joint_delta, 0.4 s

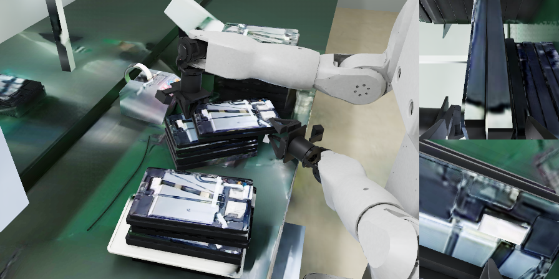R joints -16 -7 0 79 82 -39 91, 603 -263 113, 7 5 -100, 76 -65 2, 0. L joints 18 13 -87 -77 -54 33 -29, 358 -263 101, 74 -68 0, 0 0 -100, 58. Camera 360 687 788, 15 -77 -62, -98 -19 1

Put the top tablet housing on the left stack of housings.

R490518483519532506514500 L500501498498499498504501
